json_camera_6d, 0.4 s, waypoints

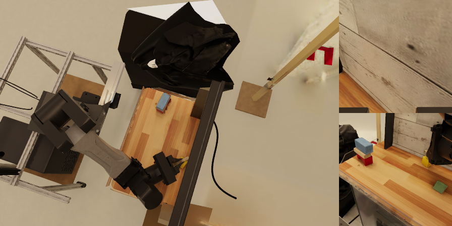R 36 167 902, 84 -33 44, 45 87 -20, 7. Camera 962, 0 -23 -97
{"arm": {"position": [0.036, 0.167, 0.902], "rotation": [0.317, -0.360, -0.877, 0.446, 0.873, -0.198], "gripper": 0.007}}

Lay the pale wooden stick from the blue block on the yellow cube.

{"arm": {"position": [0.036, 0.166, 0.901], "rotation": [0.316, -0.360, -0.878, 0.446, 0.873, -0.197], "gripper": 0.022}}
